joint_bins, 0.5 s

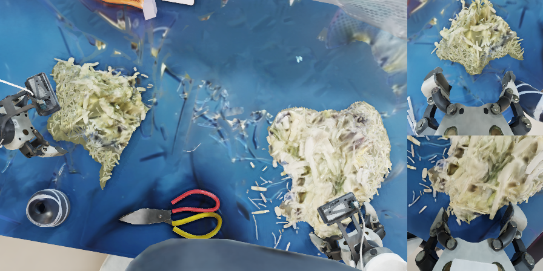R joints -87 -13 33 -120 -42 20 17, 243 -248 8, 47 29 -83, 57 -82 4, 120. L joints 98 -20 -74 -101 49 -31 -21, 339 348 77, 36 -43 -83, -80 -59 -4, 120. Camera 194 20 1053, 17 3 -99, 16 -99 0

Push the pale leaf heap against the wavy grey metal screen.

144 70 128 131 117 191 173 255 128 128 128 128 128 128 128 255
